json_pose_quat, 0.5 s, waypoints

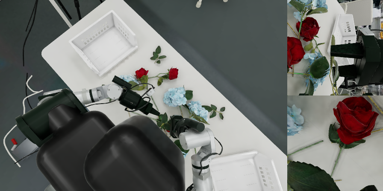R 267 -81 189, 0 33 -94, -71 -66 -23, 60. L 239 25 225, 33 -89 -32, 1 -34 94, 51. Camera 153 20 1056, 13 13 -98, 72 -69 0
{"right": {"position": [0.267, -0.081, 0.189], "rotation": [0.155, -0.909, 0.382, 0.068], "gripper": 0.060}, "left": {"position": [0.239, 0.025, 0.225], "rotation": [0.567, 0.807, 0.099, 0.133], "gripper": 0.051}}

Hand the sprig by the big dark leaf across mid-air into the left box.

{"right": {"position": [0.272, -0.076, 0.191], "rotation": [0.163, -0.910, 0.375, 0.067], "gripper": 0.019}, "left": {"position": [0.240, 0.025, 0.225], "gripper": 0.050}}
